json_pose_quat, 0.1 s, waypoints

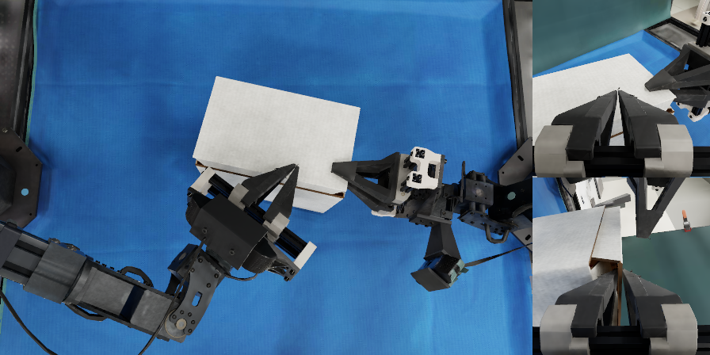R 2 -85 208, 21 98 2, 11 -4 99, 3. L -10 -14 244, 77 -59 -23, -60 -80 2, 0. Camera -129 24 789, 20 -2 -98, 1 -100 2
{"right": {"position": [0.002, -0.085, 0.208], "rotation": [0.033, 0.112, 0.690, 0.714], "gripper": 0.003}, "left": {"position": [-0.010, -0.014, 0.244], "rotation": [0.206, 0.746, -0.241, 0.586], "gripper": 0.000}}

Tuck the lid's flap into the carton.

{"right": {"position": [0.004, -0.085, 0.206], "rotation": [0.036, 0.117, 0.699, 0.704], "gripper": 0.000}, "left": {"position": [-0.001, -0.017, 0.223], "rotation": [0.205, 0.744, -0.251, 0.584]}}
